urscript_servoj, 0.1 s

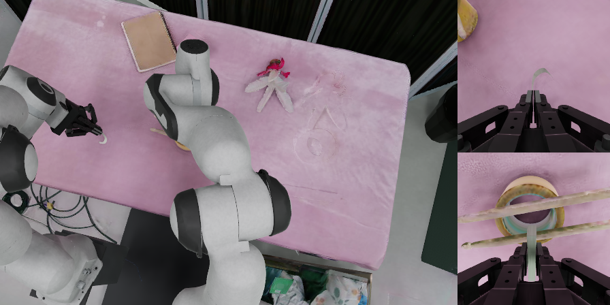R joints 5 25 22 -110 2 118 -11, 475 28 120, -33 5 -94, -15 -99 0, 9. L joints -13 12 35 -143 -49 126 139, 394 311 70, -2 -56 -83, -84 46 -29, 2. Camera 103 -225 1355, 26 8 -96, 29 -96 0
servoj([0.0946, 0.4427, 0.3855, -1.9278, 0.0433, 2.0583, -0.1899]) # right
rq_move(228) # right
servoj([-0.2318, 0.2181, 0.6049, -2.4986, -0.8542, 2.1926, 2.4286]) # left
rq_move(250) # left

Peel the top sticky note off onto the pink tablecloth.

servoj([0.1082, 0.5001, 0.3874, -1.8417, -0.0179, 1.9972, -0.2731]) # right
rq_move(255) # right
servoj([-0.2101, 0.2899, 0.5920, -2.4727, -0.9091, 2.1888, 2.4927]) # left
rq_move(255) # left
